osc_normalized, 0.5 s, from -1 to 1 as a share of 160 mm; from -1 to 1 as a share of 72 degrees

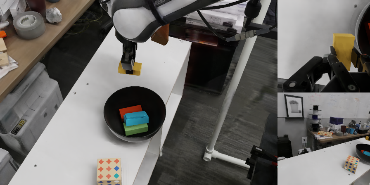R 625 -105 107, -1 3 -100, -33 94 3, 32. Camera 324 435 790, 28 -54 -79, -89 -45 0

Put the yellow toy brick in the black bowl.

[-0.099, 0.341, -0.003, 0.000, -0.003, 0.166, 1.00]
